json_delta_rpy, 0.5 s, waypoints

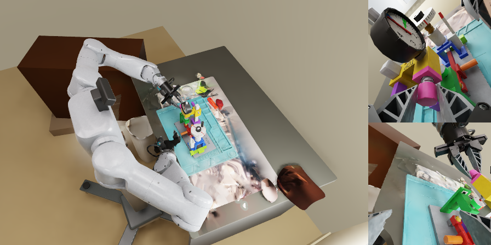R 273 32 101, 39 86 -31, 85 -21 48, 81. L 410 143 139, 33 -87 -36, -75 -1 -66, 22. Camera 68 -577 1118, 26 51 -82, 89 -45 0

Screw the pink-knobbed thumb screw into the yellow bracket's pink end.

{"right": {"position": {"x": 0.1, "y": -0.2, "z": -0.2}, "rotation": {"roll": 0.0, "pitch": 0.1, "yaw": -0.1}, "grip": 1.00}, "left": {"position": {"x": -0.6, "y": 0.5, "z": -2.1}, "rotation": {"roll": 0.4, "pitch": -20.7, "yaw": 0.2}, "grip": 0.07}}
